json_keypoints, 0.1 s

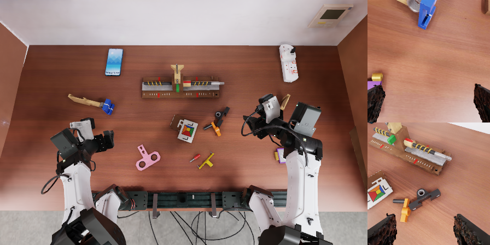R 297 -239 214, 64 45 -63, 53 -85 -7, 51. L 248 337 98, 63 -7 -77, 14 -97 20, 87. Camera 38 5 903, 31 0 -95, 0 -100 0
{"right": {"points": [220.4, -293.0, 289.6, 277.8, -208.8, 216.9, 315.5, -269.2, 211.8]}, "left": {"points": [172.1, 344.7, 191.0, 255.7, 285.2, 109.0, 240.3, 388.5, 87.7]}}

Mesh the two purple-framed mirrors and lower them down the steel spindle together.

{"right": {"points": [219.7, -293.2, 287.2, 277.4, -210.4, 213.2, 314.2, -271.1, 208.1]}, "left": {"points": [143.4, 368.8, 171.0, 231.3, 306.5, 95.5, 223.1, 412.3, 75.7]}}
